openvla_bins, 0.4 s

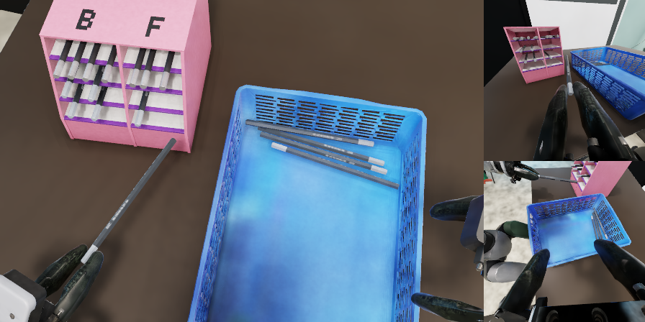R 179 88 562, -64 1 77, 31 -91 27, 71. L -167 105 646, 50 -68 53, 86 43 -27, 7. Camera 730, 0 -45 -89

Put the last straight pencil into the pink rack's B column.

128 128 128 128 128 128 255 109 135 136 129 110 98 0
